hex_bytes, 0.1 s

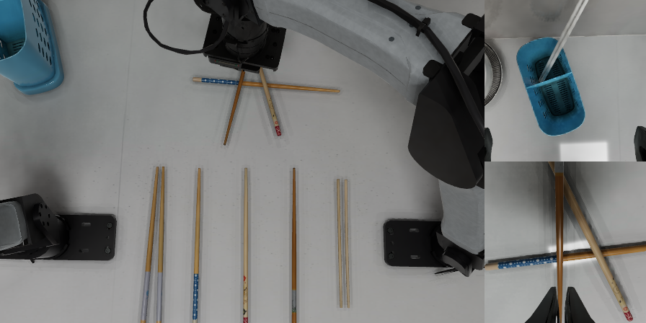R -2 637 265, -2 100 2, 98 2 -21, 8. L -341 417 286, 3 89 45, 100 -1 -4, 98. Camera 712, -1 98 18, 100 1 0

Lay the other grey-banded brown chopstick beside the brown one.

8197E68138017FF80AEAE800800800800800800000
